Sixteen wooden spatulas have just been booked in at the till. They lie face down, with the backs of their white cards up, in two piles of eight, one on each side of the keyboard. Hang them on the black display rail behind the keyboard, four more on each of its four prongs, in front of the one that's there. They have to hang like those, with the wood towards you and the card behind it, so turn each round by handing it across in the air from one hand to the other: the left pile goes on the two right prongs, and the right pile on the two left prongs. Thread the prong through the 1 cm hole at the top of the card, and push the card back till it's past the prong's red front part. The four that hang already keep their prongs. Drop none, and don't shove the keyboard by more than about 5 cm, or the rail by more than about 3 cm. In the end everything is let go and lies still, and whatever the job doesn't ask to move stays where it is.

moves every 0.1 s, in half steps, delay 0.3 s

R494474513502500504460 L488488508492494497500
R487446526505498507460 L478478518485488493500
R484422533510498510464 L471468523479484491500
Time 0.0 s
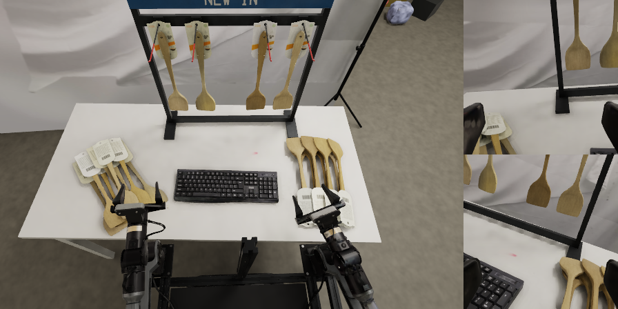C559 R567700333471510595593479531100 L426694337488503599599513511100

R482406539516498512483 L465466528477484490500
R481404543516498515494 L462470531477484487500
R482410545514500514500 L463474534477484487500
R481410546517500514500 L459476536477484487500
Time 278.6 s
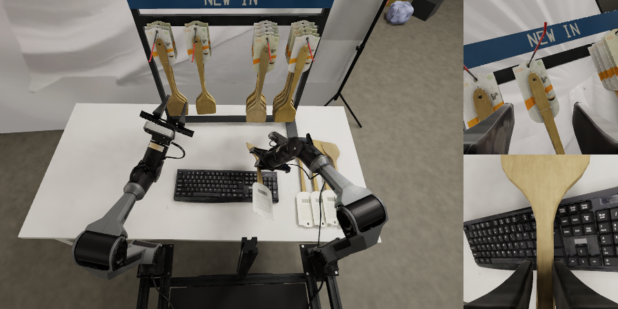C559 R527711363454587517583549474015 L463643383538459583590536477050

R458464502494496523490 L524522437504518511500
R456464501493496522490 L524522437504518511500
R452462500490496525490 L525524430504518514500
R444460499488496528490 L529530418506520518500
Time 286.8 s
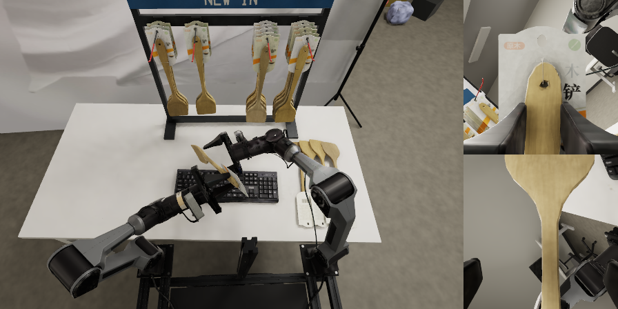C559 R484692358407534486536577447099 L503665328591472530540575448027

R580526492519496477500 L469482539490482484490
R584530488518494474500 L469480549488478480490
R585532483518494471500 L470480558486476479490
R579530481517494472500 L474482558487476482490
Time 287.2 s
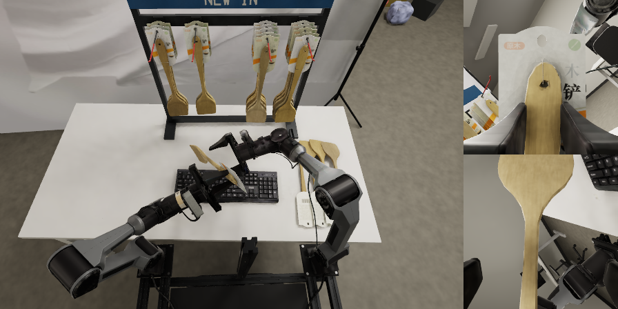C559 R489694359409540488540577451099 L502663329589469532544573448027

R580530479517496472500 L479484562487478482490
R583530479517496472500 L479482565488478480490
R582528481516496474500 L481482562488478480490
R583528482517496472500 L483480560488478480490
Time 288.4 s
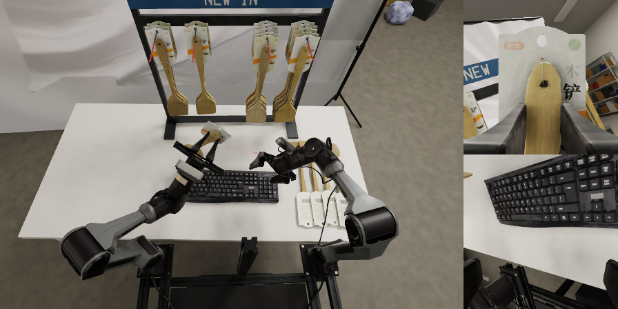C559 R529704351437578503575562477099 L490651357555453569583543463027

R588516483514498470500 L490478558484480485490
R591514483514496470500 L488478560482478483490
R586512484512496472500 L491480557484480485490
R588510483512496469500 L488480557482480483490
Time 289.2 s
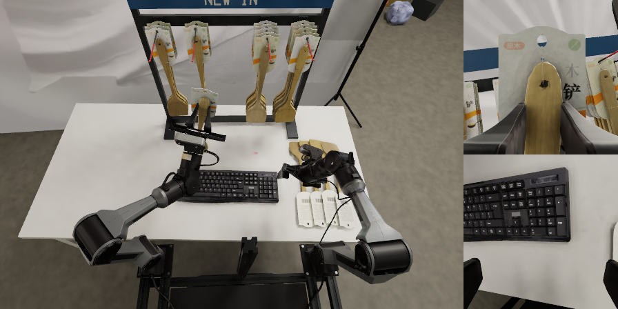C559 R558707346466592520592537489099 L482639376520454587598516486027

R582502481509496469500 L485486554486484486490
R584498478511496467500 L490494545489490491490
R581498475509498469500 L494502539492494497490
R577496477508498471500 L499506533494496501490
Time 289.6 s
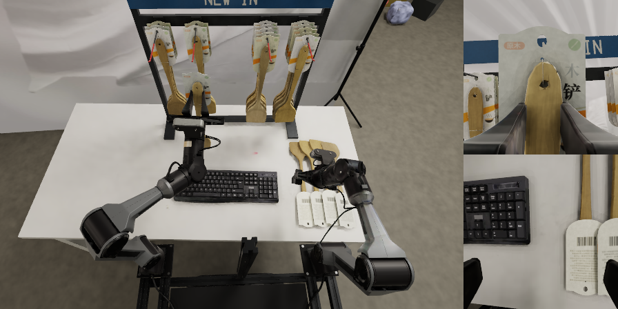C559 R571707344481594527597522494099 L478634384504459591600504497027

R554498484505498478500 L504508524
R544496486504498482500 L505508519
R540496488502500484500 L506508518
R538496487502500484500 L508506516498500503490
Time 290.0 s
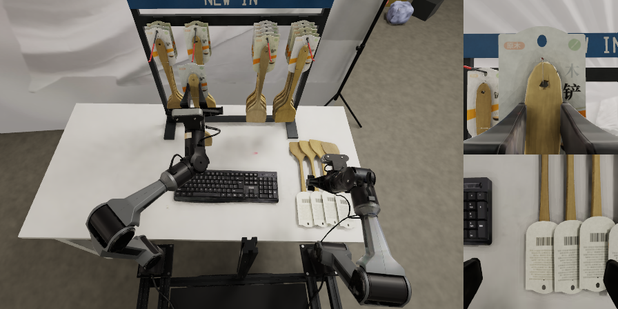C559 R583705340496594533600506496099 L475632389497462593600500503027

R534498489503500487500 L509506515
R529498490502500488500 L507506513
R525498492502500491500 L507506513
R523498493502502491500 L507506513
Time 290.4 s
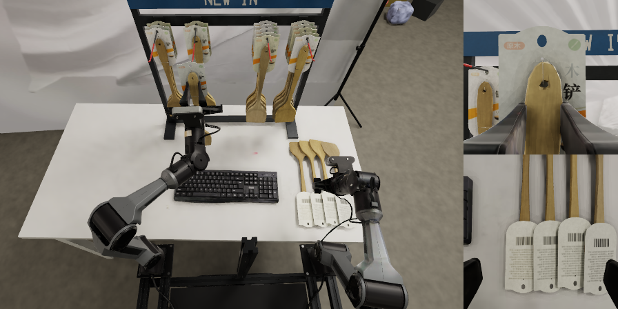C559 R589704339503593535600498497099 L475633391496463593600500504027

R523500493502502491500 L507506513500502503490
R522500495502502491500 L508506512
R518500497501500493500 L508506512
R513500500 L508502509
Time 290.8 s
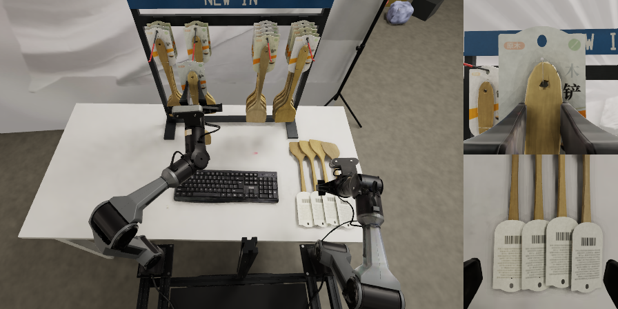C559 R592703337507593537600494497099 L474633392496463593600500505027

R509502502 L509500507
R507502501 L511500506
R506502502 L511502506
R506502502 L511502506
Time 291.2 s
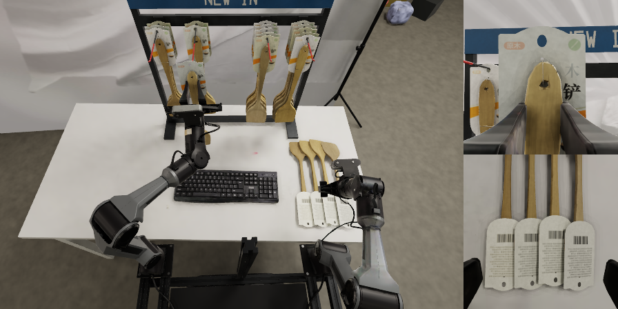C559 R594703336510592537599490497099 L474633393495463593600500506027

R506502502 L508502503
R503502502 L504500501
hold
hold
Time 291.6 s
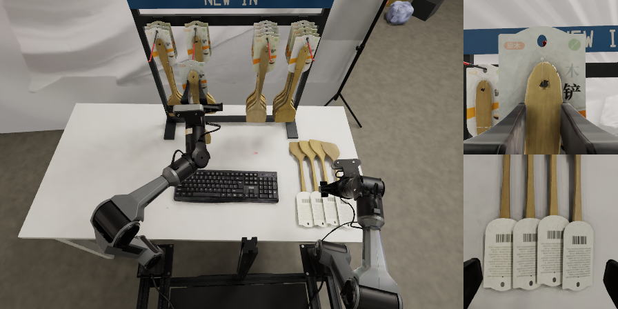C559 R595703336511592537599490497099 L475633393496463593600501504027

hold
hold
R514514524503500505460 L499500504
R528526545507498511460 L499502507500498500490
R536532564509498515460 L498502509
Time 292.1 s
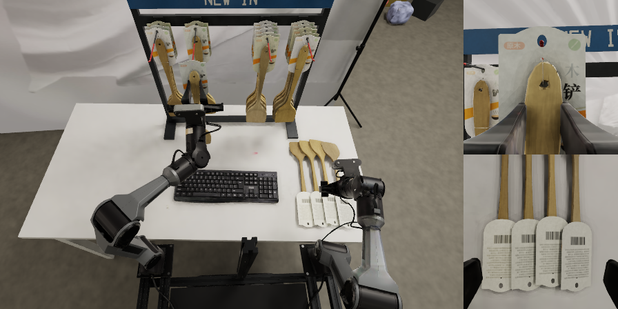C559 R595703336511592538599489497099 L475634393497463593600502504027

R521524550507496513477 L499502507
R523526551507496513490 L498500503
R528530558509498515500 L499500504500498500490
R536534570510498516500 L499500504
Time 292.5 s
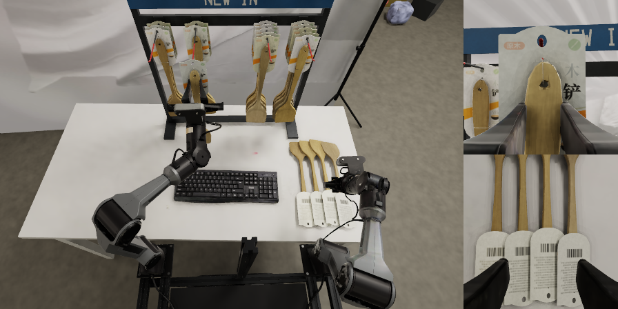C559 R600706343508591540600493497050 L475634395497463593600502504027

R525524553508498512500
R528522555511498512500 L498502503
R531524561513498513500 L498500503
R540532572514498514500 L498500506
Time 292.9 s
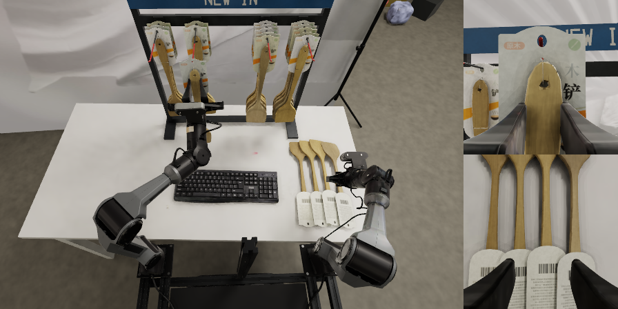C559 R604712350501591542600500498044 L476634395496463593600502505027

R528520555511498512500
R528522555510498510500 L499502504
R528530558511498512500 L500502503500498500490
R535540566513498513500 L501502506
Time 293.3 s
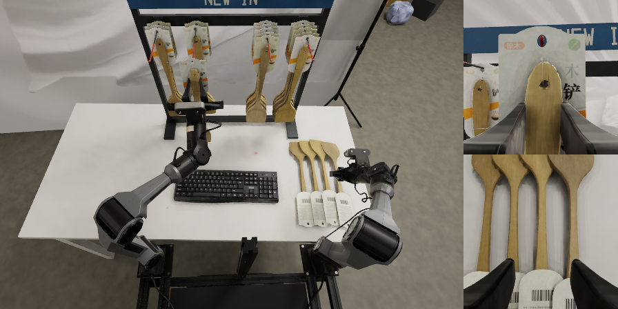C559 R609719359493588546600509499044 L475634396496463593600502505027

R526528551511500509500
R524532547509500507500 L498502503
R523544549508500509500 L496502505
R525556553510500510500 L498502506500496500490
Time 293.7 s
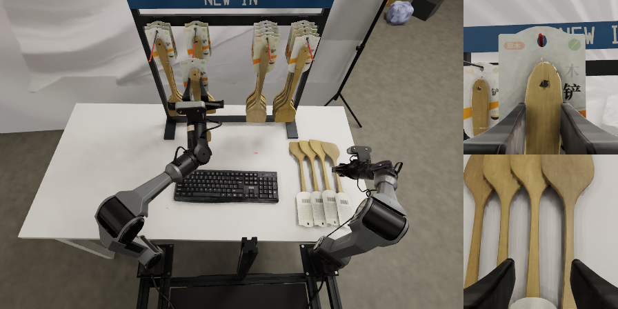C559 R613726367486586549599515501044 L476634397496463593600502506027

R519540541509500507500 L499502504
R512536530508500503500 L498502506
R507536523506500502500 L495502506
R505540519506500502500 L495502506
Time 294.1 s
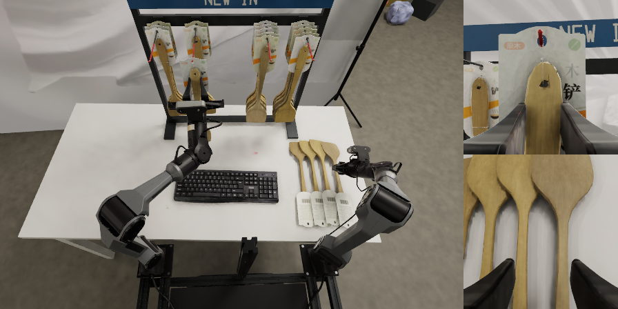C559 R616734373482584551598520502044 L476635398495464593600502506027

R502538517 L495502506500496500490
R498532512 L496500505
R497522508 L496500502
R495518506 L495500503
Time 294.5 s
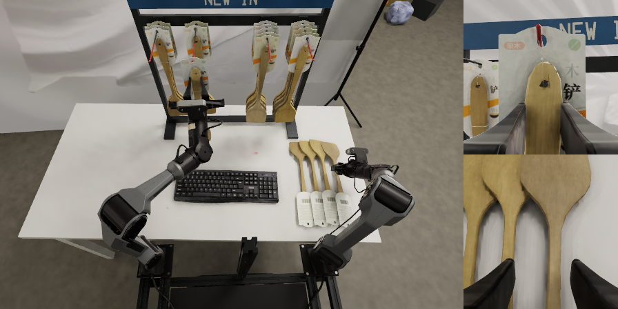C559 R618741377482582554598520502044 L476635399495464593600502507027

R493516505 L494498508
R493518502 L494498511
R493518502 L497498510500496500490
R493518502 L497500510
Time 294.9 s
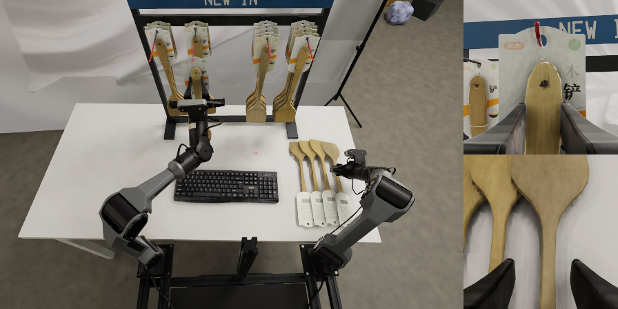C559 R619745378482582554598520502044 L476635400494464593600502507027

R492516504 L498500509
R493510502 L498502506
R493504502
R492502504
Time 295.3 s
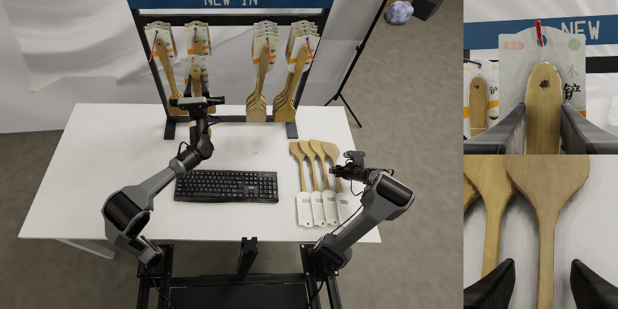C559 R619748378483582554598520502044 L475635401493463593600502508027

R493502502
R493502502
R492500504
R492500501
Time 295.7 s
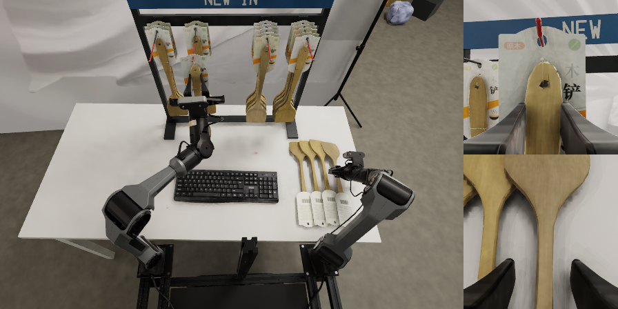C559 R619749378483582554598519502044 L475635402493463593600502509027

R492500501
R494500501
R496500502
hold
